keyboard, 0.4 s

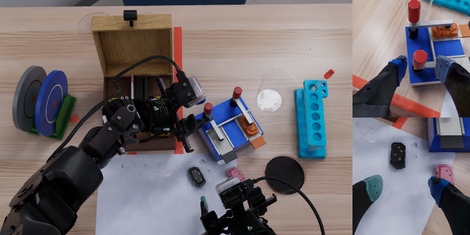R 83 858 174, -36 62 70, 89 0 46, 56. L 62 804 333, 79 52 31, 36 0 -93, 33. Camera 901, 0 93 36, 100 0 0

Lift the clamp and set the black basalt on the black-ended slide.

R> a15 f5 w5 k2 l1
